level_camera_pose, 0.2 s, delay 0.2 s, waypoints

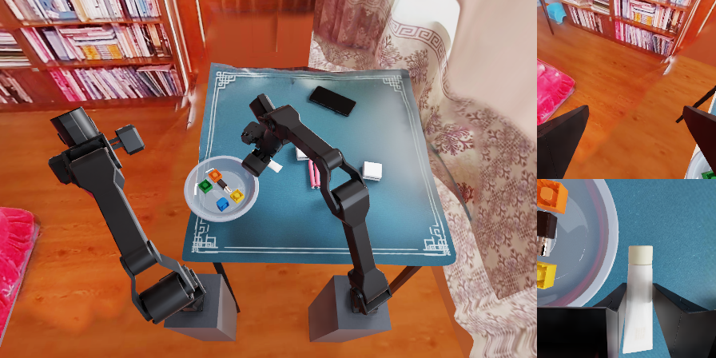R -8 840 556, -22 96 16, 57 0 82, 21. L -398 637 444, -43 65 63, 84 2 55, 86. Camera 920, 1 87 50, 100 -1 0
R498710389478596516557500582021 L401659361457565563584502555086

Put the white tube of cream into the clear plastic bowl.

R475713381478596519566501575015 L401659361458565564584502554086
